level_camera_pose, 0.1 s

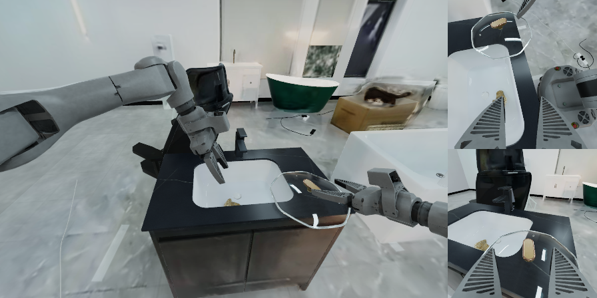R 372 468 473, -39 46 80, 90 0 44, 109. L -2 407 480, 41 91 -6, -15 0 -99, 70. Base. Camera 592, 0 54 84, 100 0 0
R593617368461546580590500544109 L499602370541591494485500401070 B500500500

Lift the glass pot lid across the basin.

R594625371462546580590500543109 L499602370542591494485500401070
